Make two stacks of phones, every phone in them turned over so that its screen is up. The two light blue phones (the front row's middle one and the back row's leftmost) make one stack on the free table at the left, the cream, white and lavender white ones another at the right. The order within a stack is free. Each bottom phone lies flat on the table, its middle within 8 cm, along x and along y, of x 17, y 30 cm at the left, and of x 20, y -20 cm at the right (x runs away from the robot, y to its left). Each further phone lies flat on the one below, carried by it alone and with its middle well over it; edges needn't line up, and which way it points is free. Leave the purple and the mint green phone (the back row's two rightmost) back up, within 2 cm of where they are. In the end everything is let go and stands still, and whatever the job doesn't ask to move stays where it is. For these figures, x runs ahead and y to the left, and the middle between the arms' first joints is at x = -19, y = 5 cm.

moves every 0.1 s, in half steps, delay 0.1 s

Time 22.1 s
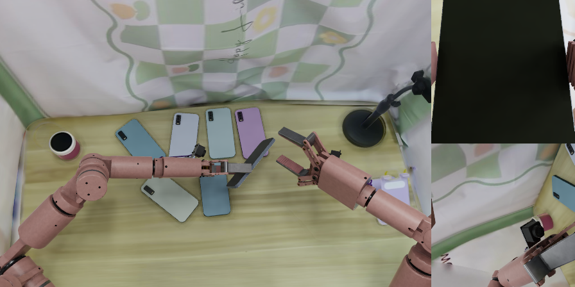C569 R530689326427528562507594466079e590718237 L519718317595532503531410469070e397707267

R496464517501496498500 L531530481547528525490
R493464518503496500500 L533530478545528524490
R492464519 L535530480544528526490
R492466519500496500500 L536534481544528526490
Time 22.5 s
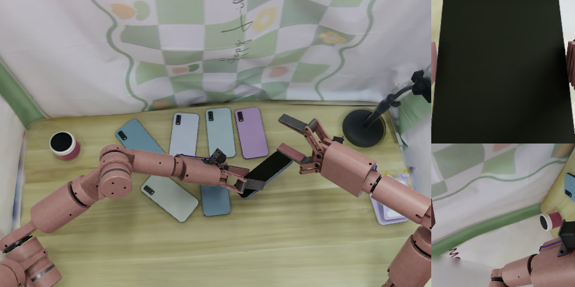C569 R528682330425528560508594467079e589715249 L526726312586550498536435433070e403699275

R489464520503494500500 L536536481545528524490
R487464523 L536540478545528524490
R487466523501496498500 L538544479544528526490
R485468521 L537552476542528524490
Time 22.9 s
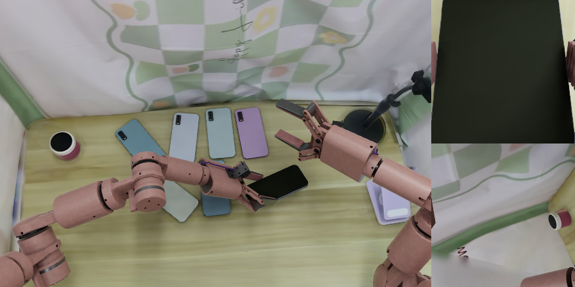C569 R526675334423528558510594468079e588710258 L533735308575566500528469409070e413693279

R484470523502496501500 L536558478541526523490
R487476515 L527554483532520518490
R491484511 L520546488521514512490e541514466
R495490506 L512538492512508507490e532522461
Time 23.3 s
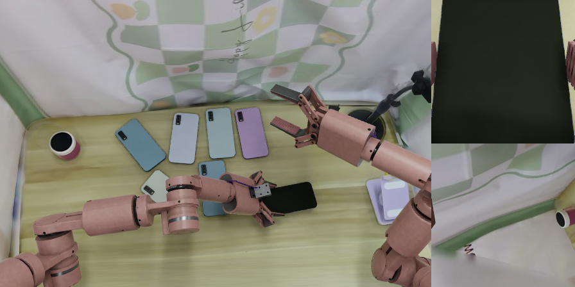C569 R523670338422527557510594469079e586706264 L539747305565575508515497401070e423690278

R497494503 L509532492505504504490
R497498503 L504524495
L501516498
L500510500e506512484
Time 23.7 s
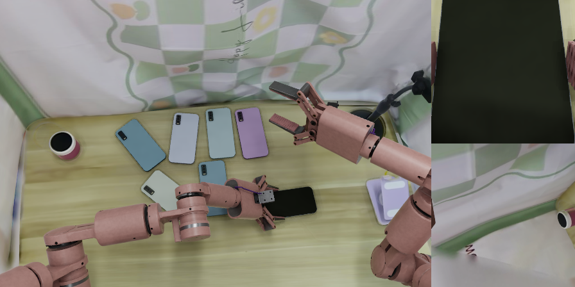C569 R523670339422527557510594469079e586705265 L540752304564576508514499401070e426692273

L500506500e506514484
L501504498500500500514
L501500498500500500513
L500500500500500500511
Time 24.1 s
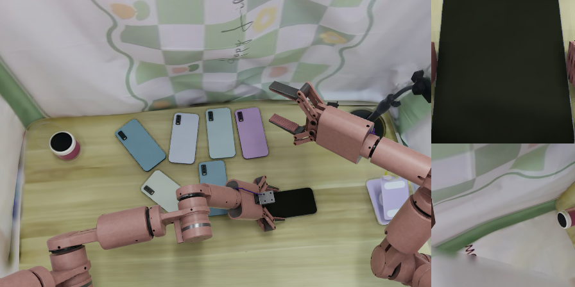C569 R523669339422527557510594469079e586705265 L541753304564576508513499401078e427693271

hold
hold
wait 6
L498496499
L498492499
